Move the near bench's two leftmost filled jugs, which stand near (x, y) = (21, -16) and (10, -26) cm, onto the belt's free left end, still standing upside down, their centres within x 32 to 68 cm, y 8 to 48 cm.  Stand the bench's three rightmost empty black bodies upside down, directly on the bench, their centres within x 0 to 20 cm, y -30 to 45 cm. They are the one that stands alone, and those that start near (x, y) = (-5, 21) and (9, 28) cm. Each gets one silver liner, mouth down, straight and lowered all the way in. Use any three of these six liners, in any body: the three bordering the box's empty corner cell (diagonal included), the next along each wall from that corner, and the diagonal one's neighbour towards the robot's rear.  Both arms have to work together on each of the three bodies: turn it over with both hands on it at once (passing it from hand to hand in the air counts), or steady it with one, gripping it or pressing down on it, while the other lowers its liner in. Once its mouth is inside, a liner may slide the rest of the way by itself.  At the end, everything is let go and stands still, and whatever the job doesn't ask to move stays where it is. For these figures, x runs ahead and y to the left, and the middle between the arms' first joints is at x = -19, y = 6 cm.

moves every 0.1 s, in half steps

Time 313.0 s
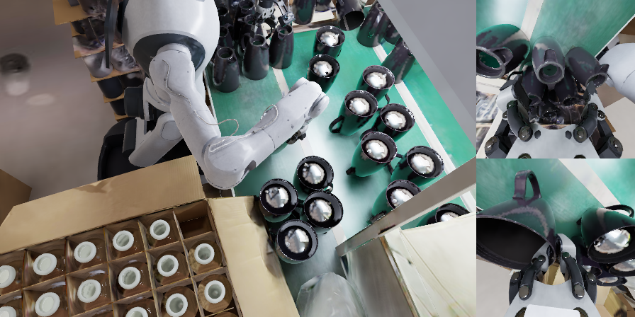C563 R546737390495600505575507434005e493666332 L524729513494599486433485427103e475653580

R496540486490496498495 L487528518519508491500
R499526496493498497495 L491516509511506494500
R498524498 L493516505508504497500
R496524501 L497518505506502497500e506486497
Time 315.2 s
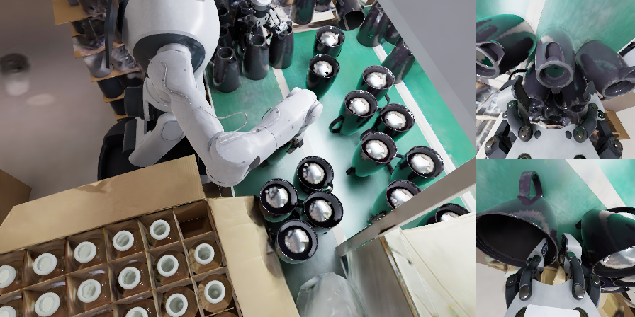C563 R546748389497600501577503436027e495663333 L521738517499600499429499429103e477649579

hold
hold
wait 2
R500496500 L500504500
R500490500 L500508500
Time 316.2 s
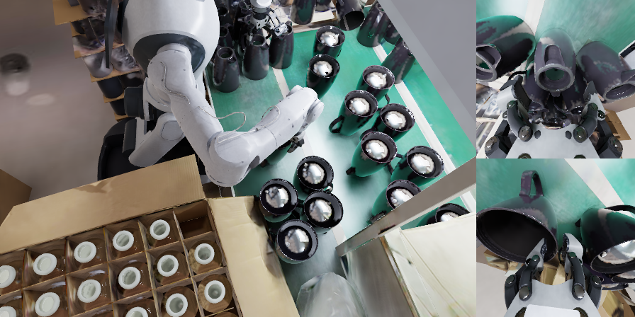C563 R546746389496600501576503435029e495663333 L521740517500600498429499430103e478650578

R500488502e502478502 L500512502e509490495
R500486500 L501510504
R500486500 L502510502
R500488502 L502512502
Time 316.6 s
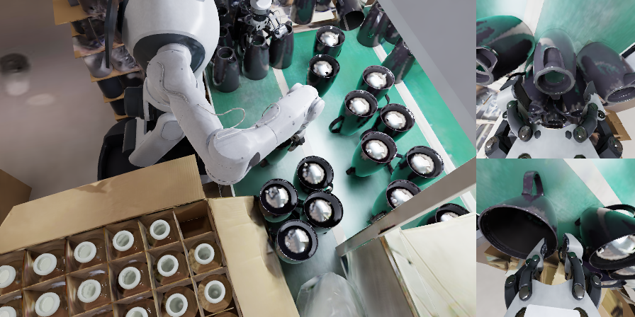C563 R546743389497600501576503435030e495660333 L521742517500600498429499430103e479649578

R500488500 L500514502
R500486502 L498514502
R500486502e500480502 L500514502
R500486502e500478502 L500512502
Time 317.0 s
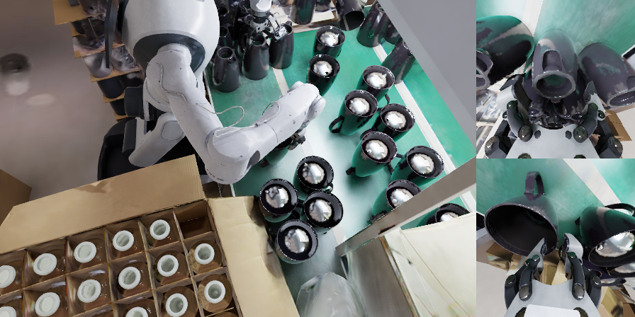C563 R546741389496600502576504435030e495658333 L521745517500600498429499430103e480649577

R500486500 L500512502
R500488502 L500514502
R498488500 L500514502
R498488500 L498514502
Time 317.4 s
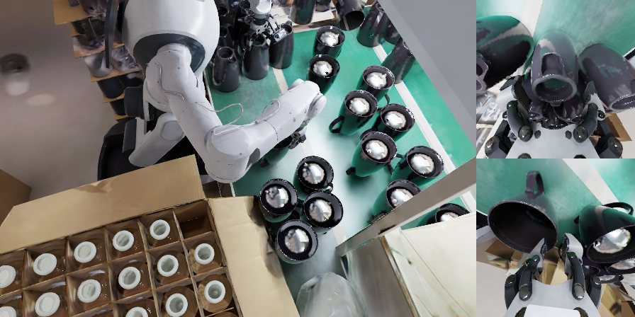C563 R546739389496600501576503435030e495656333 L521747517500600498429499430103e481650577

R500486502e500480502 L498512502
R500486502e501476504 L500514502
R502486500 L500514502
R500490502 L500510502
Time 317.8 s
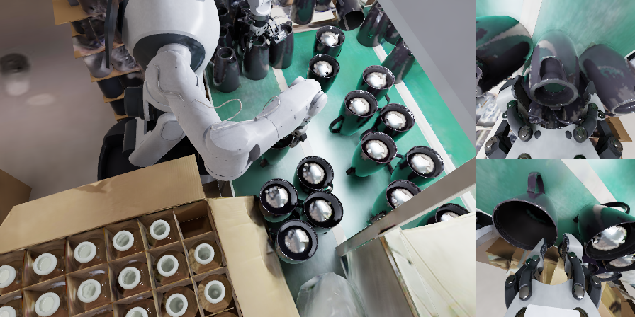C563 R546736389497600501576503435030e494653333 L521749517500600498429499430103e481651577

R498496502 L500506502
hold
hold
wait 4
L500500500502500500460
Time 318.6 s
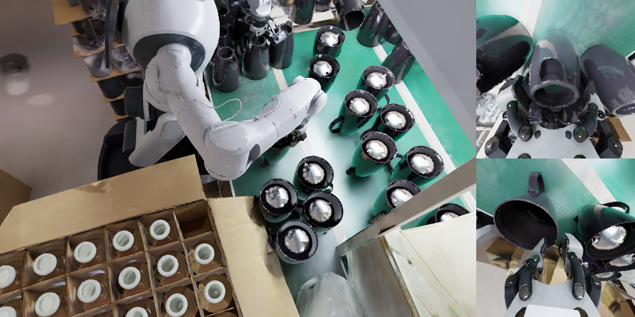C563 R546736389497600501576503435030e494653333 L521749517499600498429499429103e482651577

L500500500502500500460
L498500500500502500460
L498500500500500500460
L498500500500500500460
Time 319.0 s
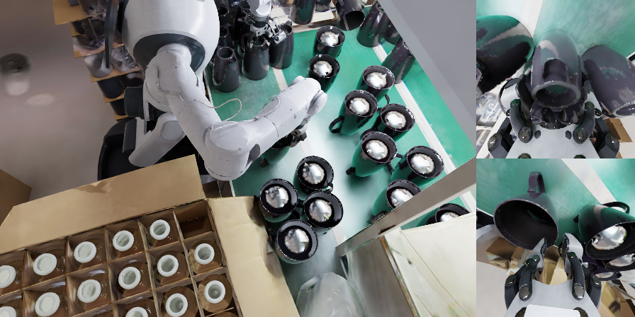C563 R546736389497600501576503436030e494653333 L522749517500600499429499429091e482650577

L499472490498500502490
L501444482496498503490
L512424474494498499490
L511446482
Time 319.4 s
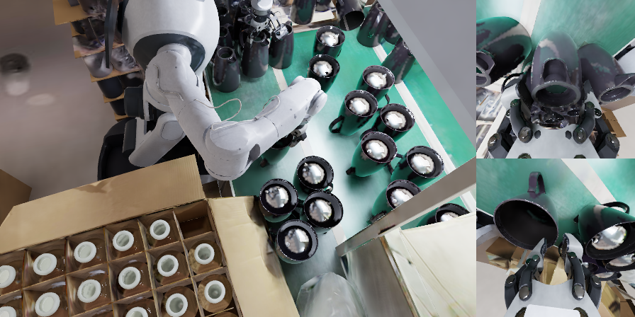C563 R546736389497600501576503436030e494653333 L521740514498600497430496429091e481648577

R499480494513506506500e485488492 L517452475484494502490
R500462490526512514500e471490484 L519444467471488508490
R511452482532518513500 L531444467465484509490
R510456486533520515500 L530452469465482509490
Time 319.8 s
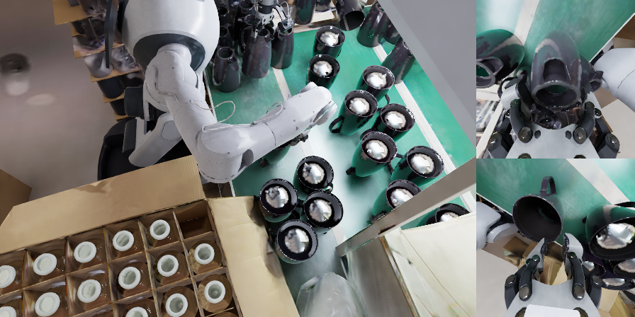C563 R545729389487597520571523433030e490652331 L524731507491597477437477426091e478648578

R507460495533520515500 L526460472465482511490
R508462501533518515500 L524462472465484511490
R507468507533518517500 L524464474467484511490
R506472513533518517500 L524464474467484511490
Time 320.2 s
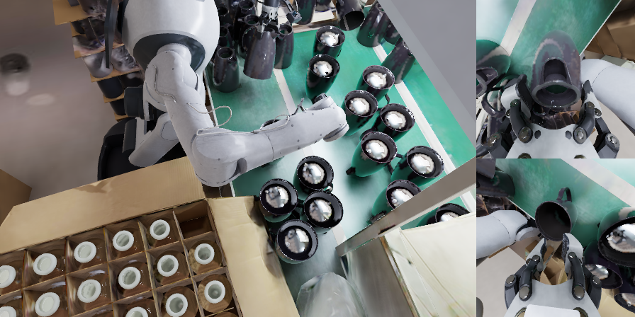C563 R546721391480587545559548435030e488654330 L528723501487587453448454428091e476649579

R505478519533518517500e500498500 L524462474465484511490
R504480526533518517500e504496501 L522462474465482511490
R505484532531516518506 L522464474465482511490
R506486538531516518506 L520464475465484511490
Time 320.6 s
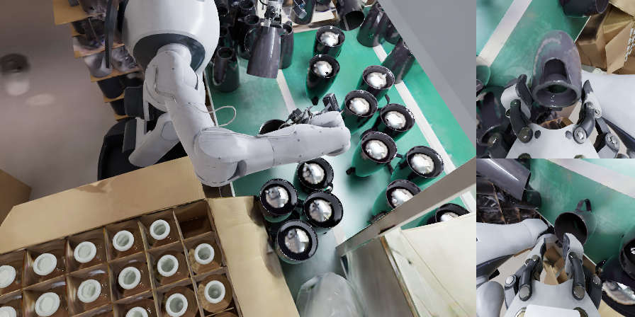C563 R546715399476570567544569443033e488654330 L531716495486572432461432437091e475652580

R504492540531516518500 L522466474465484511490
R502492542531516518500 L522464474465484511490
R502490542531516520500 L520464475467484511490
R502490542531516520500 L521464477467484511490
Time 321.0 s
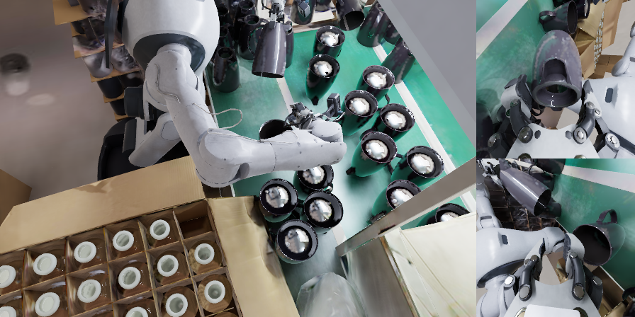C563 R547711408477549584529586458035e490657330 L535708489489552415474416452091e475655580

R502492542531516518500 L520464475465484511490e496528503
R503492544533516517500 L522464474466484513490e496528503
R499492545533514519500 L520462475466484513490
R499492547531514520500 L522462472465484511490
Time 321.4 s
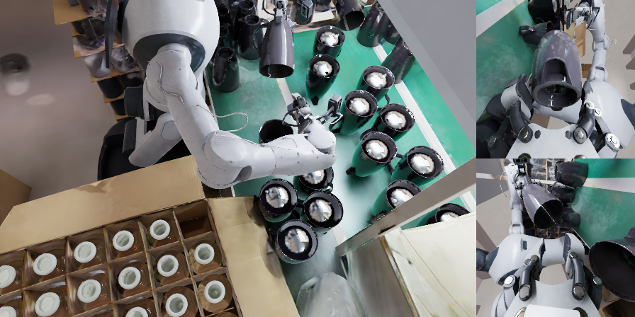C563 R548708417483524595514596478035e491660331 L539701483496529404487405472091e475659580

R499492549529512518500 L520462473467484511490
R497494547525510517500 L517468477473488510490
R496498541520508513500 L511474482479492507490
R495500533513506508500 L510478484482492505490
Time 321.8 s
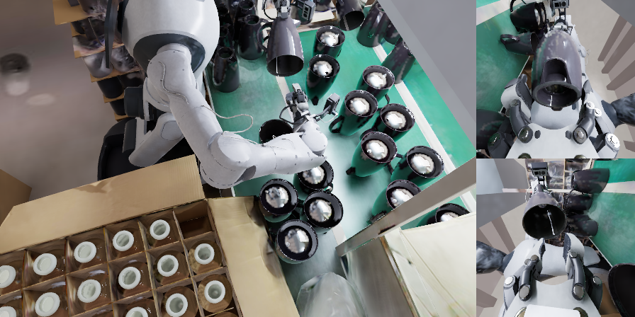C563 R548705426488506599504600494035e494663332 L542695479502512401495401488091e476662580

R496502527507504505500 L510480486484494504490
R497500521 L506482489488496502490
R498500516505500503500 L507486491490496501490
R498500514 L505486493492496501490
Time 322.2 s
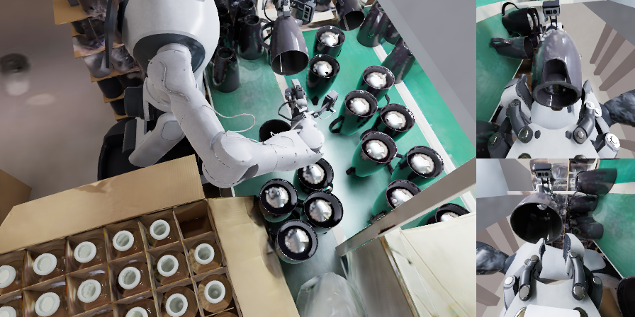C563 R547705430489503599502600498035e495664333 L543693477506504400498400496091e476663580

R498504512502502502500 L505488493494498501490
R500502510 L505486493494498501490
R498502510502500502500 L505486493492496501490
R498502512503500504500 L505488495492496501490
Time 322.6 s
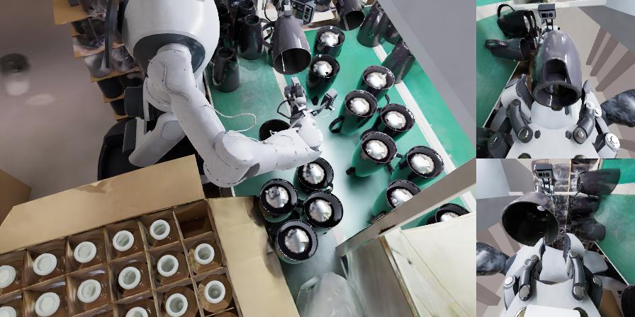C563 R547705432490501600501600499035e496664334 L544691476508500400500400500091e476663579

R499504508e498510500 L501490496
R500504502e495510497 L502492498
R500504498 L502492498
R499504496 L502494500
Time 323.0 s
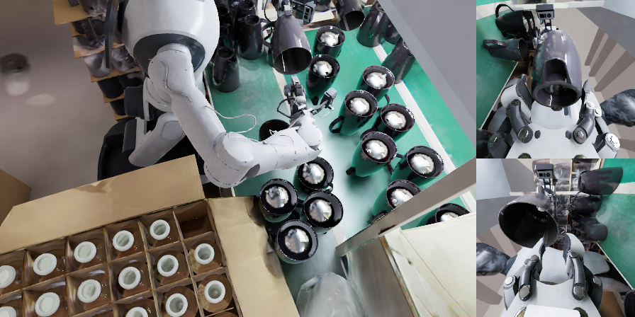C563 R547705433490500599500600500035e496665334 L544691476508499400500400501091e476663579

R502504498 L502494500
R502504498 L502496500
hold
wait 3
R498500527
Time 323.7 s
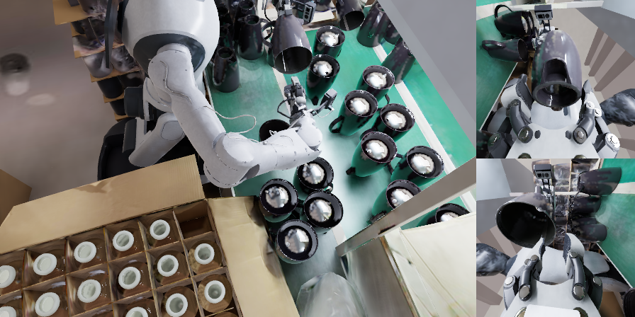C563 R548705434491500600500600500035e496666334 L544690476508499400500400501091e476663579

R494500552
R486498569
R486498569
R488498554
